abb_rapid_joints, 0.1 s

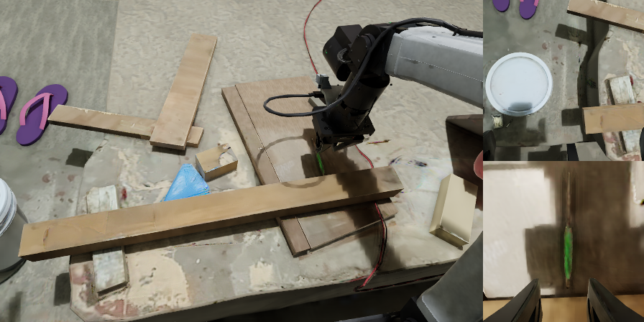R joints 7 109 84 -64 -1 8, 352 -265 85, 0 2 -100, -1 -100 -2, 32. L joints 13 76 98 -84 7 11, 270 351 316, 46 -1 -89, 0 -100 2, 98. Camera 54 -4 559, 50 -14 -85, -14 -99 8
T_ROB_R: MoveAbsJ [7.1,109.2,83.8,-64.5,-0.8,7.6], vmax, fine, tool0;
T_ROB_R: g_MoveTo 32.1;
T_ROB_L: MoveAbsJ [12.6,76.3,97.6,-84.5,6.6,10.7], vmax, fine, tool0;
T_ROB_L: g_MoveTo 98.2;

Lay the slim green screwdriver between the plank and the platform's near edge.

T_ROB_R: MoveAbsJ [7.3,109.9,83.6,-64.7,-0.2,8.2], vmax, fine, tool0;
T_ROB_R: g_MoveTo 32.8;
